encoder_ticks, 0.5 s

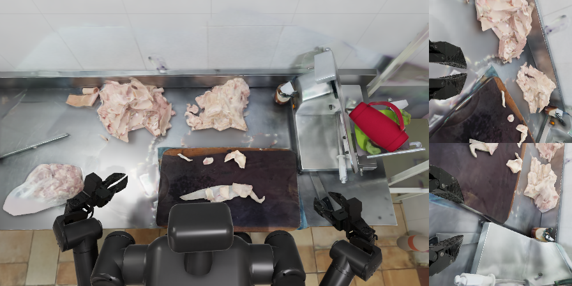R joints 40 -11 -58 -130 -5 36 69, 240 -484 141, 71 25 -66, 33 -94 -1, 59. L joints 33 17 37 -146 -4 48 -68, 321 318 156, 62 -45 -64, -60 -80 -1, 10. Camera 28 -32 1343, 35 -1 -94, -1 -100 1
2498,1926,1388,570,1989,2462,2837,59,2422,2239,2469,392,2000,2598,1276,10

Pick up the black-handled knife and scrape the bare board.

2544,1888,1409,684,1987,2405,2781,58,2569,2289,2280,283,1924,2565,1353,0
